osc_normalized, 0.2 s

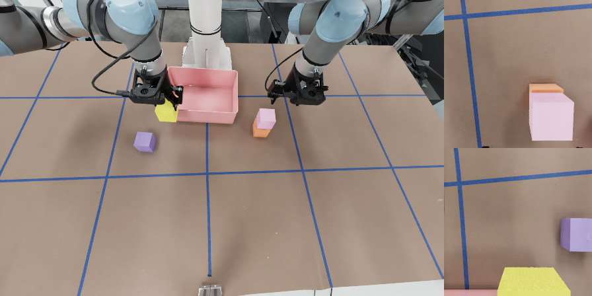R 408 -141 189, -1 -1 -100, -9 -100 1, 58. L 404 277 198, -10 1 -99, -8 -100 0, 87. Camera 801 8 698, -41 7 -91, 5 100 5

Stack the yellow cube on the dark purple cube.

[0.119, -0.298, -0.198, 0.000, 0.000, 0.000, 0.59, 0.000, 0.000, 0.000, 0.000, 0.000, 0.000, -1.00]
